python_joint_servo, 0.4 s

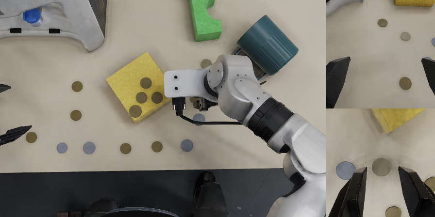R joints -81 -43 74 11 21 39 60, 304 -71 23, -3 26 -97, 100 8 -1, 35. L joints -9 63 16 14 -23 16 -80, 255 267 78, 39 -66 -64, -82 -56 7, 85. Camera 138 -15 852, 16 1 -99, 5 -100 0
right.servo_j([-1.416, -0.752, 1.284, 0.201, 0.364, 0.688, 1.054])
right.gripper.move(0.035)
left.servo_j([-0.158, 1.107, 0.286, 0.243, -0.394, 0.277, -1.403])
left.gripper.move(0.085)

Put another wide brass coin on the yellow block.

right.servo_j([-1.417, -0.747, 1.291, 0.203, 0.360, 0.695, 1.050])
right.gripper.move(0.036)
